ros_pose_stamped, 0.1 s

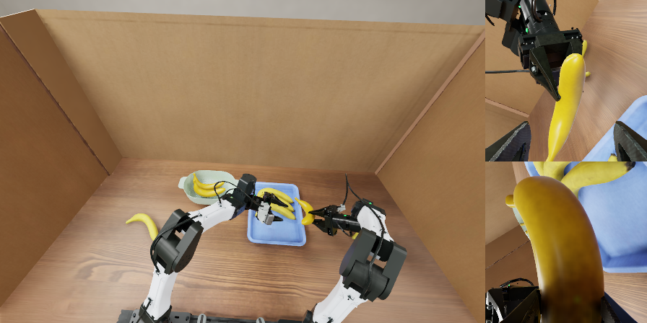R 364 -293 161, 39 78 -49, -60 -19 -78, 36. L 352 -165 204, -17 -96 -21, -58 27 -77, 58. Camera -49 -19 901, 69 3 -72, 6 -100 2
right_pose: {position: {x: 0.3643, y: -0.2928, z: 0.1609}, orientation: {x: -0.771, y: 0.390, z: 0.001, w: 0.503}}
right_gripper: {position: 0.0355}
left_pose: {position: {x: 0.3519, y: -0.1654, z: 0.2043}, orientation: {x: 0.189, y: -0.753, z: 0.575, w: 0.257}}
left_gripper: {position: 0.0579}

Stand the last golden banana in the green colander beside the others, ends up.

right_pose: {position: {x: 0.3605, y: -0.2704, z: 0.1699}, orientation: {x: -0.753, y: 0.375, z: 0.017, w: 0.540}}
right_gripper: {position: 0.0000}
left_pose: {position: {x: 0.3395, y: -0.1663, z: 0.2151}, orientation: {x: 0.169, y: -0.750, z: 0.581, w: 0.266}}
left_gripper: {position: 0.0576}
